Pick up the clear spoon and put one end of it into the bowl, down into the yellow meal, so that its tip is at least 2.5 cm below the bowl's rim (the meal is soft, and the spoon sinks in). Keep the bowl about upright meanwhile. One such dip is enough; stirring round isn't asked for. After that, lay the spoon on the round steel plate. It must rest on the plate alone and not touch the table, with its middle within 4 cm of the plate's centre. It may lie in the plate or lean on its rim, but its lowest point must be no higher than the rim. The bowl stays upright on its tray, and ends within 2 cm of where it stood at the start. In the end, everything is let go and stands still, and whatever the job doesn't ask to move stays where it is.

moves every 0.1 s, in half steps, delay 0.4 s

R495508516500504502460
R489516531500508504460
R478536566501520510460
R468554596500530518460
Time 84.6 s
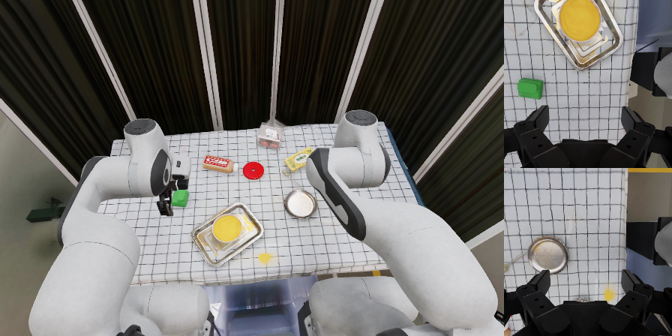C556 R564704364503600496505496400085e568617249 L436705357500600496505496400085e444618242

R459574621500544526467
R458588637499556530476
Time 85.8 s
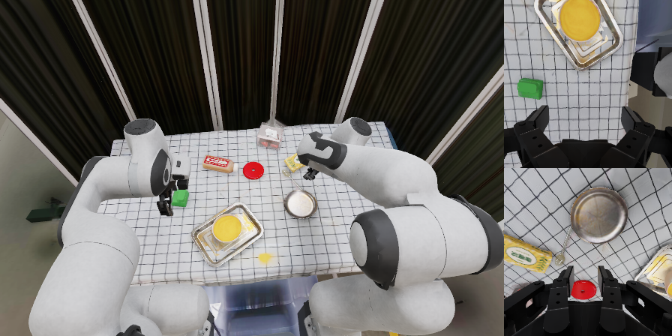C556 R551730404472594519444500417030e566610293 L436705357500600496505496400085e444618242

R489622561510526505500
R491614551508518503500
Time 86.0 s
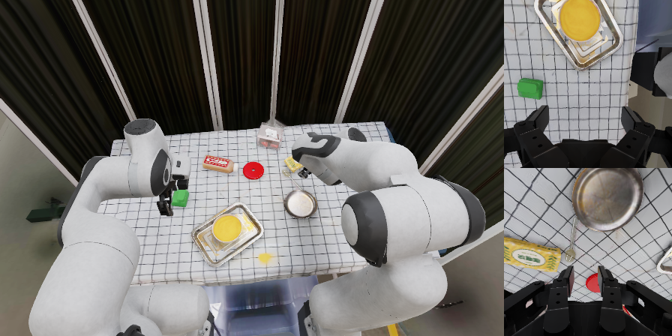C556 R548738411469591529431500427030e565612303 L436705357500600496505496400085e444618242

R499606540504510500500
R505582533
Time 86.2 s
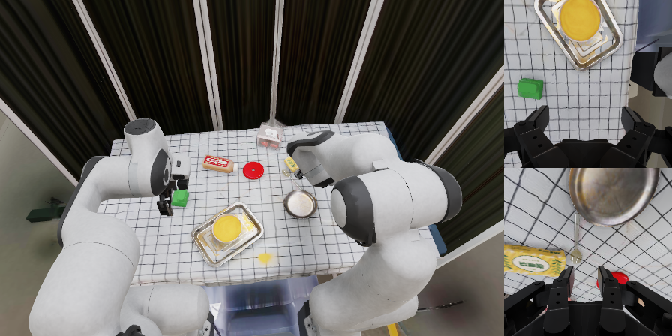C556 R546747415469589535424499435030e562615313 L436705357500600496505496400085e444618242

R508558525
R506534519
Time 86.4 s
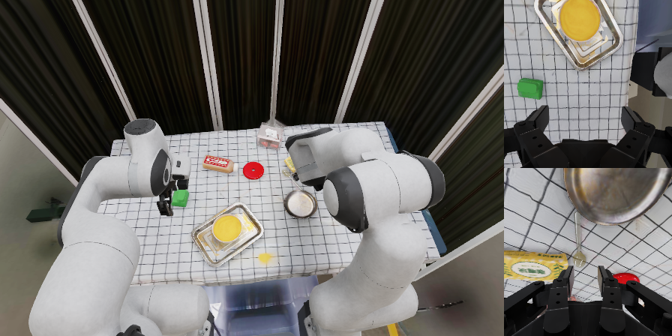C556 R545754418470587539420499440030e560619321 L436705357500600496505496400085e444618242

R505518514
R503510510
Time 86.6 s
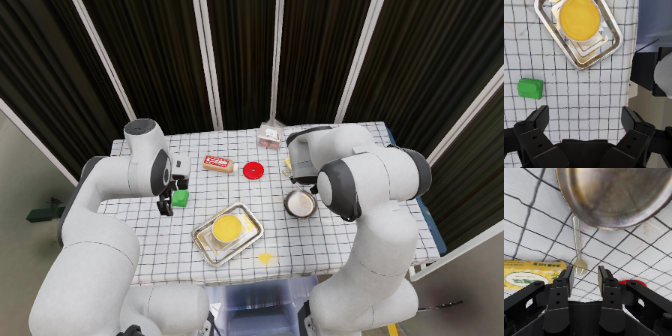C556 R544761419470587540419499442030e560623327 L436705357500600496505496400085e444618242

R503506506
R504508504
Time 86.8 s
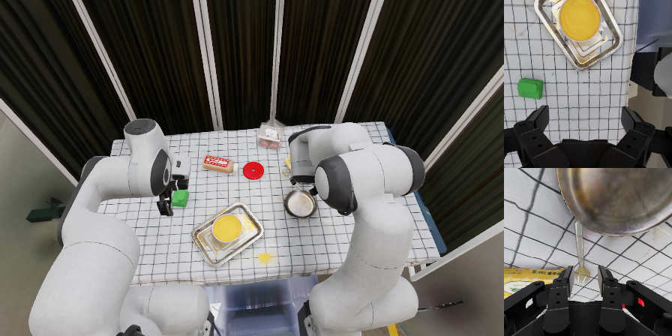C556 R545765421470587540419499442030e559625331 L436705357500600496505496400085e444618242

R504508502
R504510502
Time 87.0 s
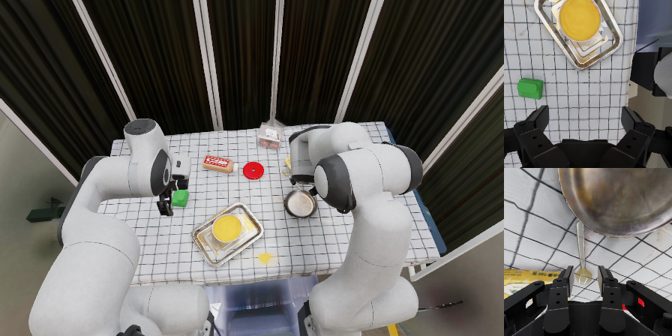C556 R545766421470586540419499442030e559626332 L436705357500600496505496400085e444618242

R504510502
R504508502
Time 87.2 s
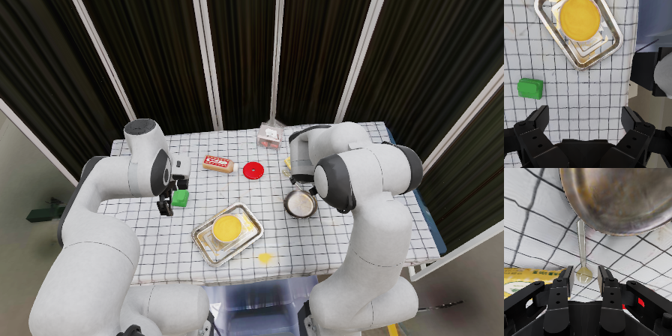C556 R545766422470586541419499442030e559626332 L436705357500600496505496400085e444618242

R504508502
R504508502
R504508502
R504508502
R504510502
R502508502
R502506502
R502504502
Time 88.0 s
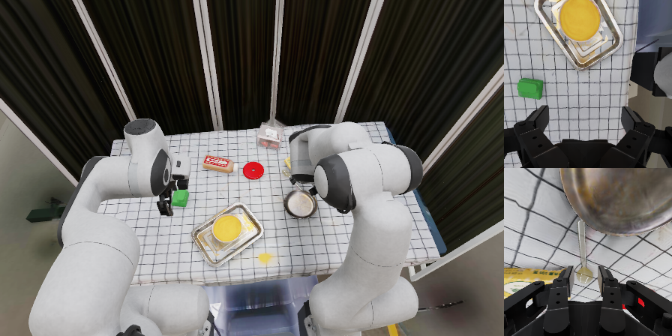C556 R545766422470586541418499442030e559626332 L436705357500600496505496400085e444618242

hold
hold
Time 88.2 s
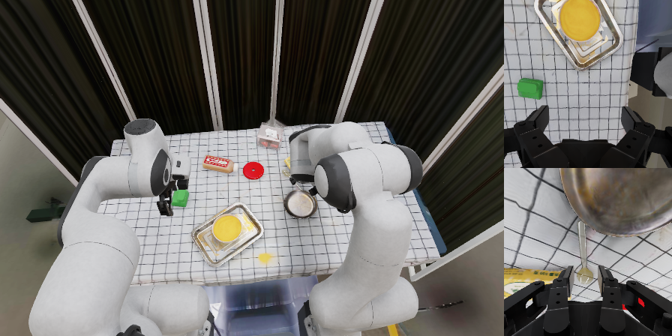C556 R545766422471586541418500442030e560626333 L436705357500600496505496400085e444618242

R502512500500498500500
R504522498500496500500
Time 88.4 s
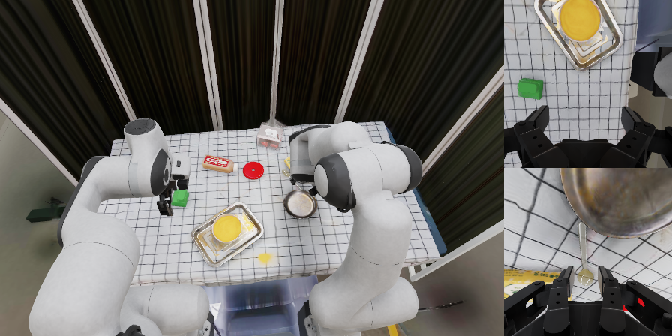C556 R545767422471587541418500442030e560627333 L436705357500600496505496400085e444618242

R506528499
R506524499
R504522500
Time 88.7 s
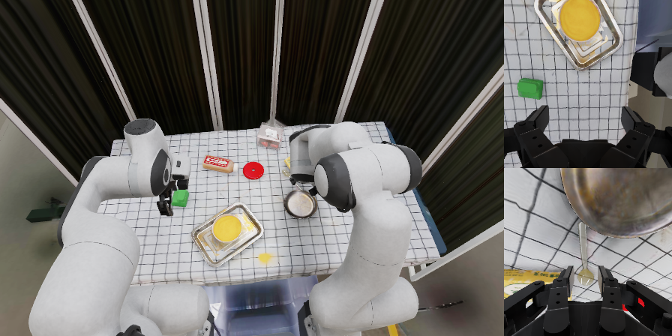C556 R545767422471587541418500442030e560627333 L436705357500600496505496400085e444618242

R502520502500496502500
R500518504
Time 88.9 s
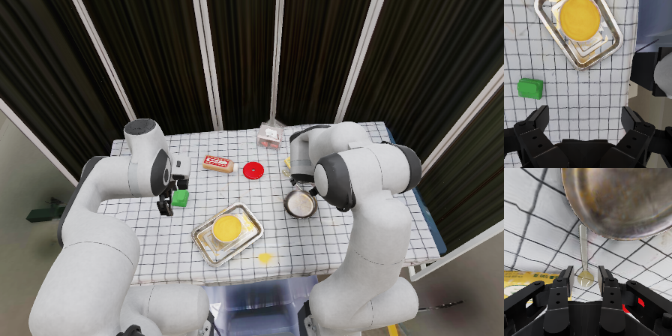C556 R545768422471587541419500442030e560627334 L436705357500600496505496400085e444618242

R500520504
R500518504
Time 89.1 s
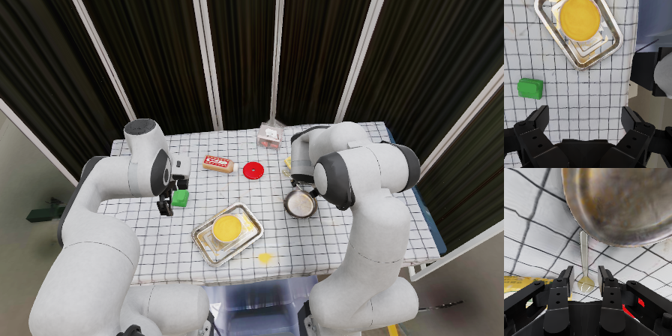C556 R546770421471587540419500441030e560628335 L436705357500600496505496400085e444618242

R500512504
R500508504
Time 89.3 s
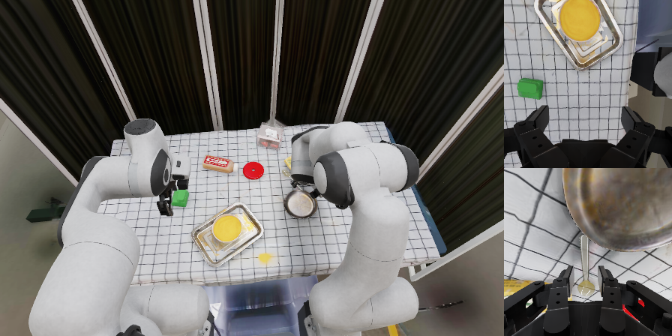C556 R546771421471587540419501441030e560629336 L436705357500600496505496400085e444618242

R499502506
R497500506
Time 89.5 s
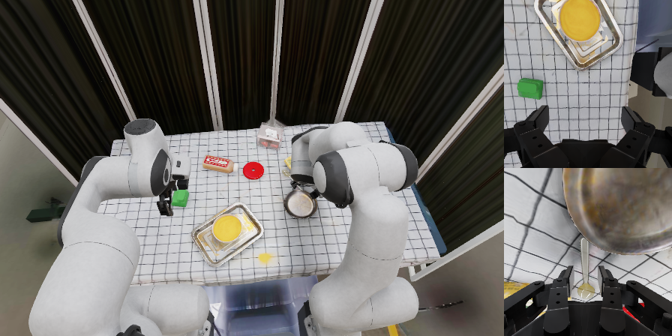C556 R546772421472587540420501441030e560630337 L436705357500600496505496400085e444618242

R499500506
R499500506
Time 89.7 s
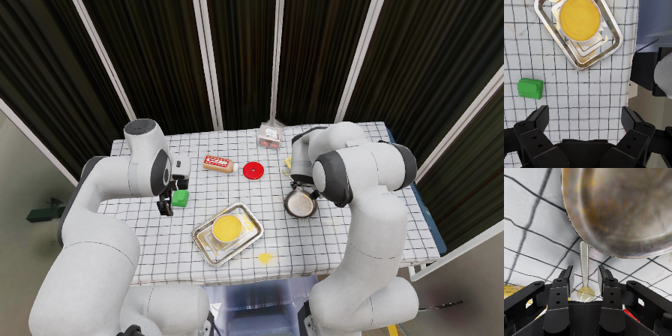C556 R546774421472587539420501440030e560630337 L436705357500600496505496400085e444618242

R499500506
R499500506
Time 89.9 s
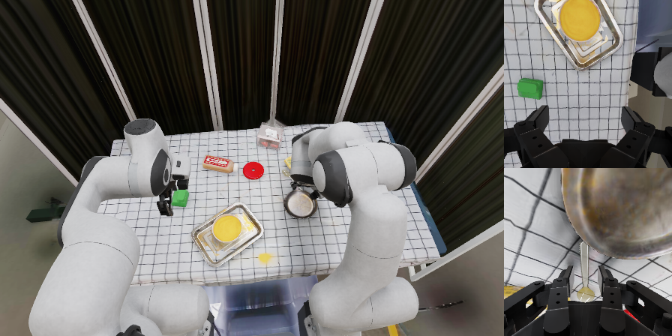C556 R546774421472587539420501440030e560630338 L436705357500600496505496400085e444618242

R499500506502500504470
R497498506502500502470
R499498506502500502473
R500500504502498502482
R500500502500498502491
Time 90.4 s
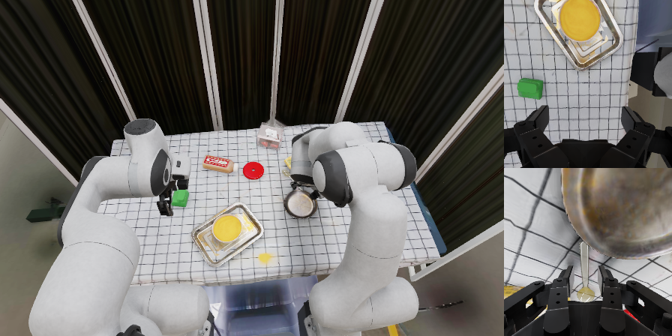C556 R546774421471587539420501440029e560630338 L436705357500600496505496400085e444618242

R498502500500498502492
R498500500500498502492
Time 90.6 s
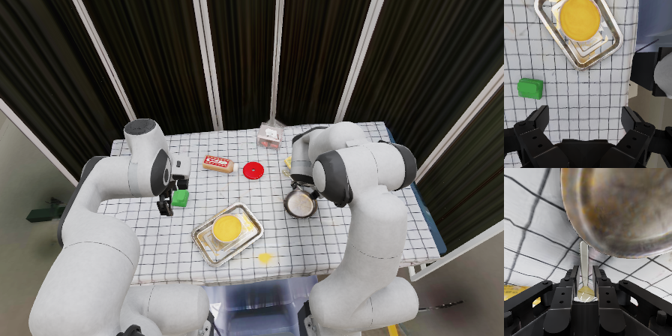C556 R546773421471587540419501441013e560630337 L436705357500600496505496400085e444618242

hold
hold
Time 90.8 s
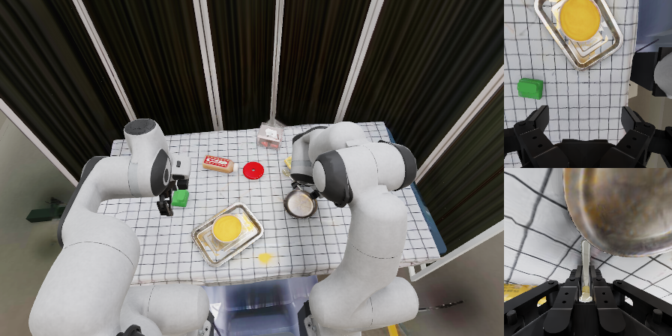C556 R546773422471587540420501441008e560630337 L436705357500600496505496400085e444618242

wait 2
R495484506
R491466509
R489434511
R487404511
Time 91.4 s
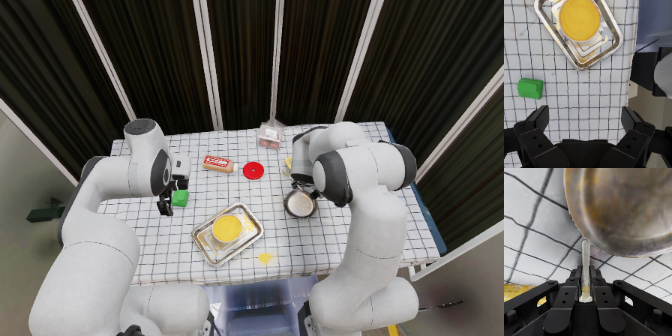C556 R546773422471587540420501441008e560630338 L436705357500600496505496400085e444618242

R488390501
R489386487
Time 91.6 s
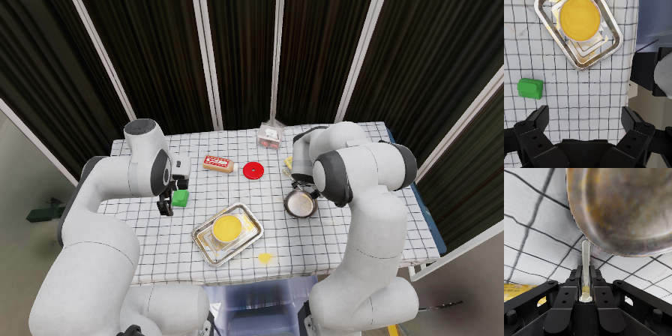C556 R547773422471587540420501440008e560630337 L436705357500600496505496400085e444618242

R490416475
R493448469
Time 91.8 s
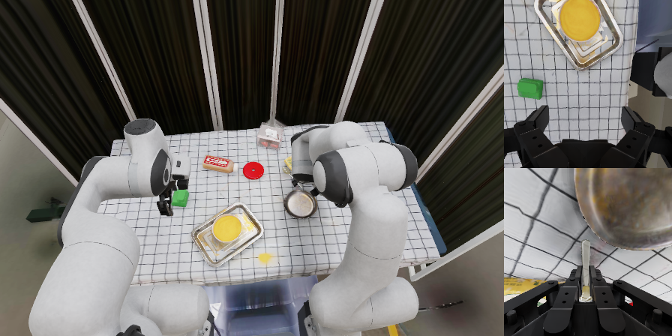C556 R546770424471587540421501439008e560629336 L436705357500600496505496400085e444618242

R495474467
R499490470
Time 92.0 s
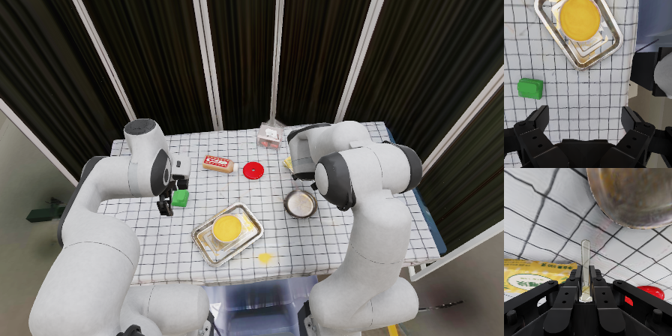C556 R546763427471587540421502439008e560626333 L436705357500600496505496400085e444618242

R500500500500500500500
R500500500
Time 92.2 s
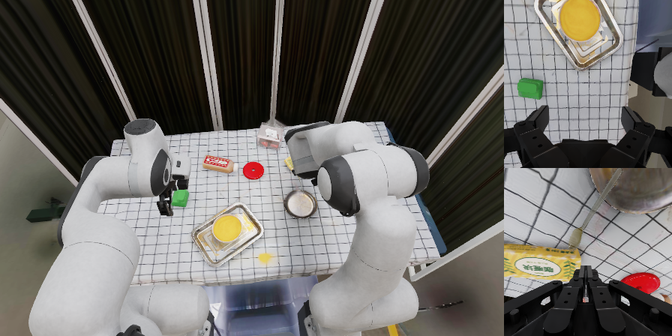C556 R545757428471586541420502439001e560623329 L436705357500600496505496400085e444618242

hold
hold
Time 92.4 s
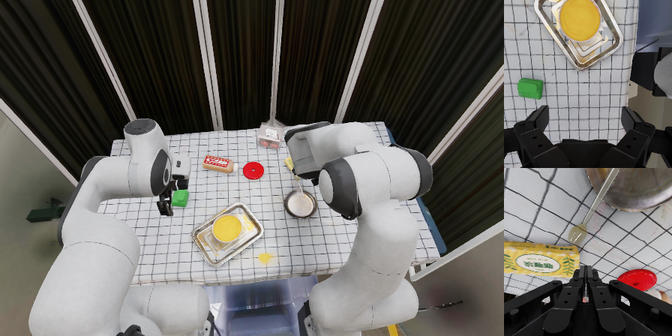C556 R545755427471586541420502440002e561622327 L436705357500600496505496400085e444618242

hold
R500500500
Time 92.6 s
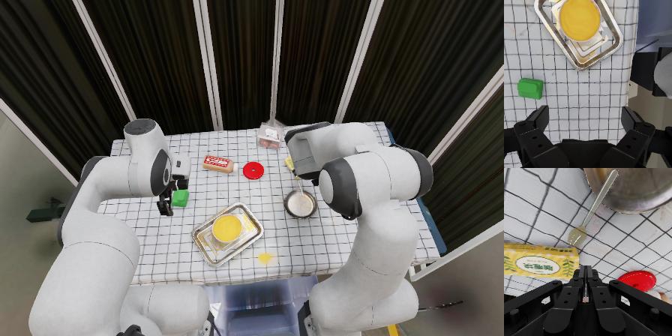C556 R546756426471586541420502440002e561622327 L436705357500600496505496400085e444618242

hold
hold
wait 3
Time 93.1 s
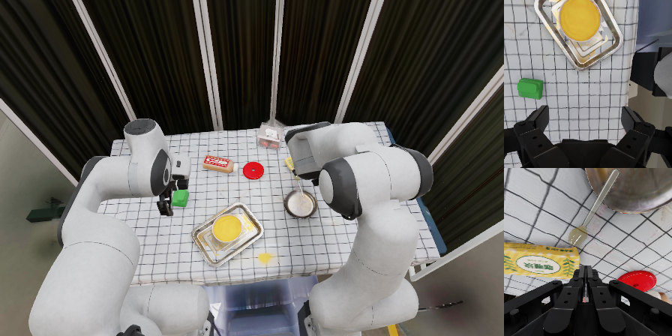C556 R546756426471586541420502439002e561622327 L436705357500600496505496400085e444618242

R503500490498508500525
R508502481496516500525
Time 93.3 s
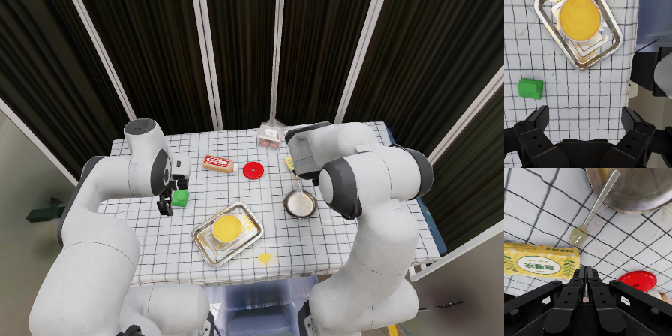C556 R546756426471586541420502439002e561622327 L436705357500600496505496400085e444618242

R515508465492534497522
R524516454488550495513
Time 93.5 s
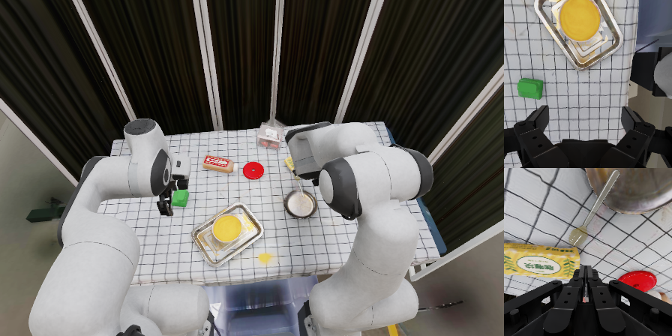C556 R546756426471586541420502440002e561622327 L436705357500600496505496400085e444618242

R523528448485560493500
R521538448483566492500
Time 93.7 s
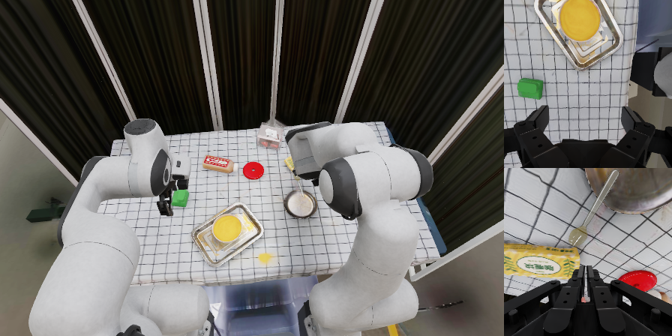C556 R546756426471586541420501440009e561622327 L436705357500600496505496400085e444618242

R514546459487554493500
R511552469491542493500
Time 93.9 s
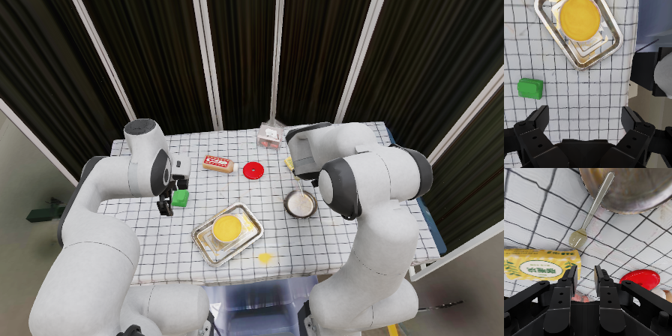C556 R547756425473587542415500447024e560622327 L436705357500600496505496400085e444618242

R510546483494526495500
R512536497499514494500
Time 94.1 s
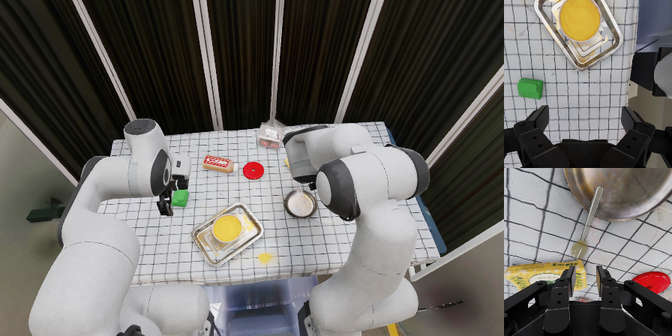C556 R549758422480588542409499459026e559622327 L436705357500600496505496400085e444618242

R513520507501508494500
R513508509501504494500
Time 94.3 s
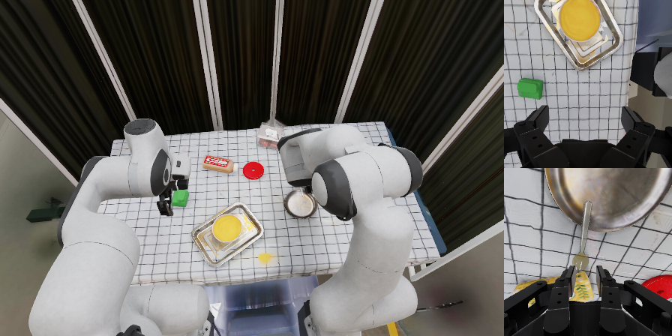C556 R549762418486590541404498472026e557624328 L436705357500600496505496400085e444618242

R509500509501502494500
R508498505
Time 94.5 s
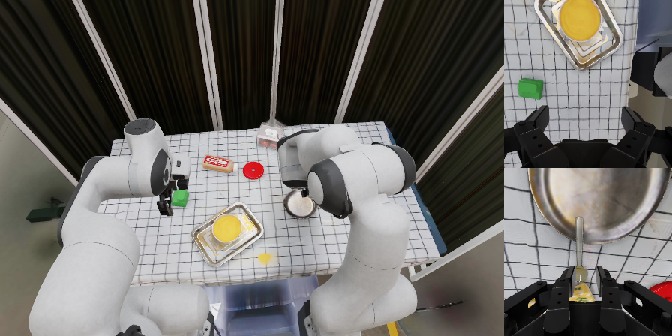C556 R549765416488591540403497478026e555625330 L436705357500600496505496400085e444618242

R508498503
R508498501
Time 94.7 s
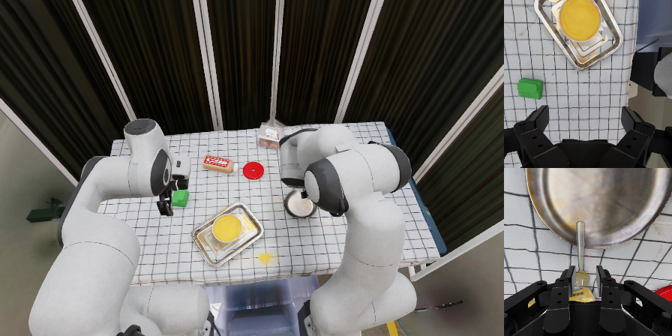C556 R549767416490591540402498480026e554627332 L436705357500600496505496400085e444618242

R508498499
R508498499
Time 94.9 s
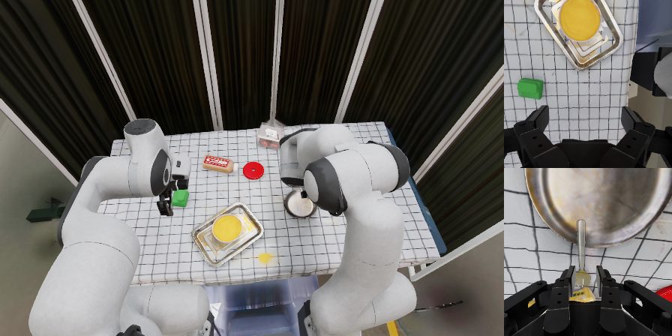C556 R549767417490591541402498480026e554627332 L436705357500600496505496400085e444618242

R508498499
R508498499
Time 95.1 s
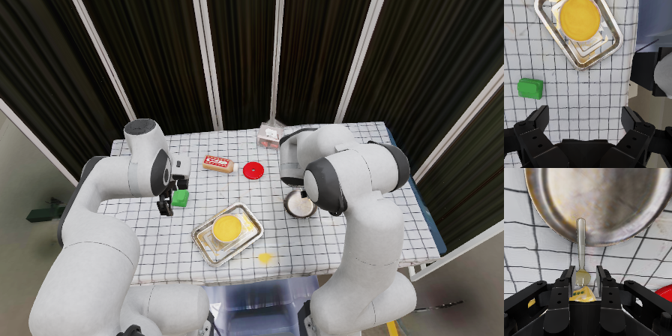C556 R549767417490591541402498480026e554627332 L436705357500600496505496400085e444618242

R508498499
R508498499
R506498499
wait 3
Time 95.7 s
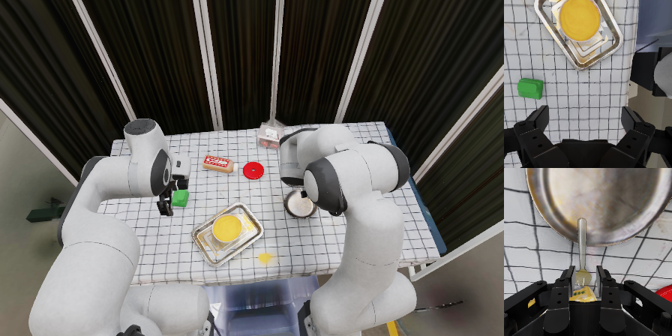C556 R550767417490591541402498480026e554627333 L436705357500600496505496400085e444618242

hold
hold
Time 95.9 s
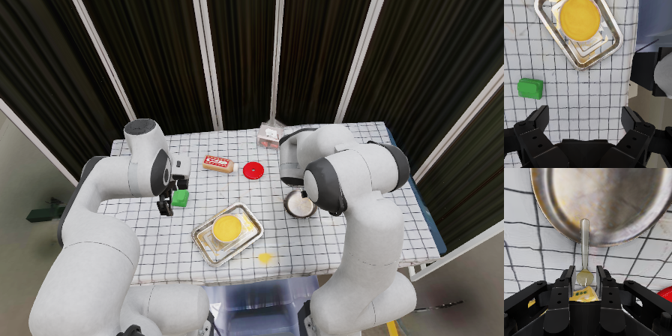C556 R550767417492591541402500480026e554627332 L436705357500600496505496400085e444618242

hold
hold
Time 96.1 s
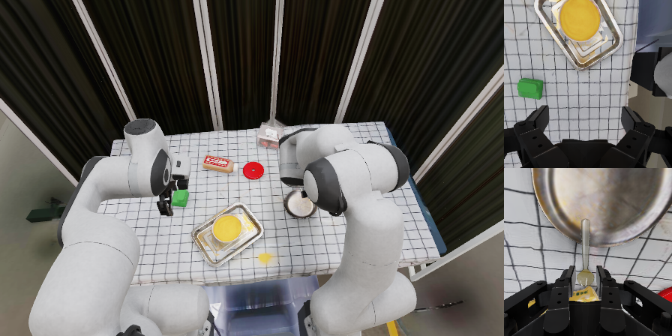C556 R551767417492591541402500480026e554627332 L436705357500600496505496400085e444618242

R502512500
R502520500
